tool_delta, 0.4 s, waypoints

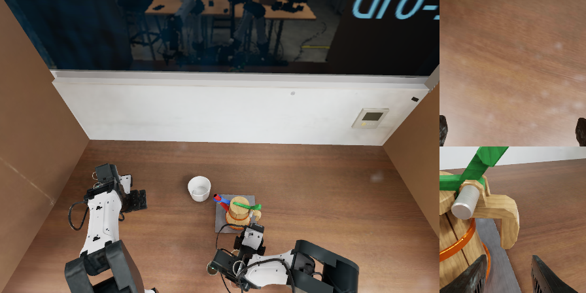R 135 799 309, 37 23 90, 93 0 -38, 32. L -321 746 371, -9 94 34, 97 0 25, 92. Camera 889, 1 75 66, 100 -1 0

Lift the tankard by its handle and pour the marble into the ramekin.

R500499514500500501501 L500500500500500500501
